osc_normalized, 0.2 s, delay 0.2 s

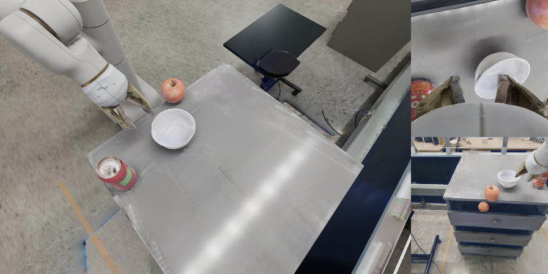R 657 -222 97, 48 16 -86, 20 94 29, 51. Camera 975 -321 545, -30 35 -89, 75 67 1

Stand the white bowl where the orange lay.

[0.051, -0.026, 0.002, 0.013, -0.005, -0.001, 0.41]
